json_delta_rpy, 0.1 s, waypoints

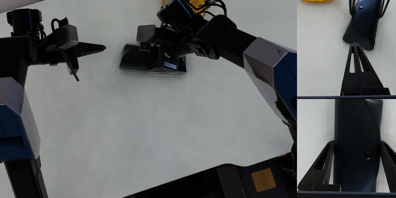R 391 -30 35, 15 57 -81, 93 -35 -8, 63. L 437 90 69, -8 -93 -36, -100 9 0, 0. Camera 150 49 857, 16 -5 -99, -29 -96 0

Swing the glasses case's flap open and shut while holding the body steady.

{"right": {"position": {"x": -1.3, "y": 2.2, "z": -1.7}, "rotation": {"roll": 0.0, "pitch": 0.2, "yaw": 5.5}, "grip": 0.55}, "left": {"position": {"x": -0.1, "y": 0.0, "z": 0.4}, "rotation": {"roll": 0.8, "pitch": -0.1, "yaw": 0.2}}}
